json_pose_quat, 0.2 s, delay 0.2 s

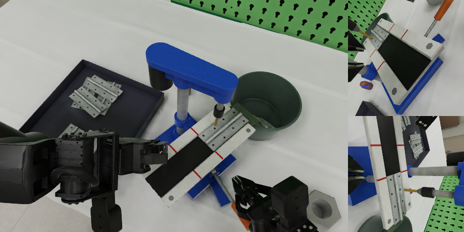R 442 -137 180, 50 72 -49, 82 -57 -1, 0. L 424 44 227, 66 -27 -70, -8 90 -43, 16. Camera 216 -96 772, 46 23 -86, 45 -89 0
{"right": {"position": [0.442, -0.137, 0.180], "rotation": [0.236, -0.766, -0.398, -0.447], "gripper": 0.000}, "left": {"position": [0.424, 0.044, 0.227], "rotation": [0.340, -0.113, 0.914, -0.192], "gripper": 0.016}}

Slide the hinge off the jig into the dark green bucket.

{"right": {"position": [0.470, -0.089, 0.193], "rotation": [0.276, -0.722, -0.409, -0.486]}, "left": {"position": [0.413, 0.071, 0.226], "rotation": [0.332, -0.200, 0.894, -0.227], "gripper": 0.018}}
